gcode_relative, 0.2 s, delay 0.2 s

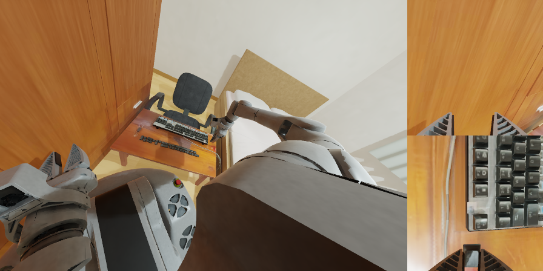R 301 -637 92, 4 -7 -100, 73 -68 8, 13. L 341 67 285, 93 -2 -36, 10 -95 30, 35. Base. Head -43 54. Camera 43 -22 687, 37 -64 -67, -56 -73 40

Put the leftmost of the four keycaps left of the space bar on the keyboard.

T1 G91 G1 X4.3 Y-34.5 Z-2.1 A-0.7 B-0.8 C-2.3 S10.0
T2 G91 G1 X0.0 Y0.0 Z0.0 A0.0 B0.0 C0.0 S35.9
